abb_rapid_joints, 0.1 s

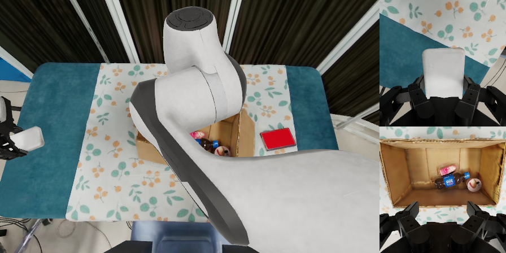R joints 10 3 17 -116 2 116 -10, 487 4 293, -7 2 -100, -17 -99 -1, 85. L joints 21 -5 11 -134 1 129 51, 414 516 242, -1 0 -100, -90 -43 0, 66. Camera 256 -13 839, 36 2 -93, 4 -100 -1
T_ROB_R: MoveAbsJ [9.8,3.2,16.9,-116.0,2.0,116.0,-9.6], vmax, fine, tool0;
T_ROB_R: g_MoveTo 85.0;
T_ROB_L: MoveAbsJ [20.9,-4.9,11.4,-134.1,1.4,129.1,50.8], vmax, fine, tool0;
T_ROB_L: g_MoveTo 65.6;

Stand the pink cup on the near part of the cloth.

T_ROB_R: MoveAbsJ [10.0,3.1,16.8,-116.2,1.8,116.2,-9.2], vmax, fine, tool0;
T_ROB_R: g_MoveTo 83.4;
T_ROB_L: g_MoveTo 25.5;
